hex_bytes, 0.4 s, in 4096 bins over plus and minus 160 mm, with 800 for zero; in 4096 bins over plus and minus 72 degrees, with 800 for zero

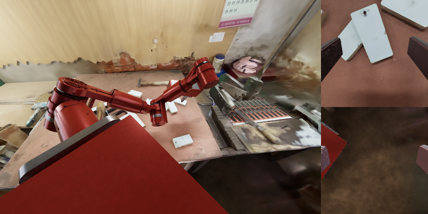R 507 415 -127, 13 97 18, 99 -10 -14, 94. L 99 447 474, -16 92 36, 99 15 6, 73. Base. Head 46 47. Camera 559, 0 74 68, 100 -1 0

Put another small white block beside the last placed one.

8008008008008008000038297DE82084D7DF75B36E800800800800800
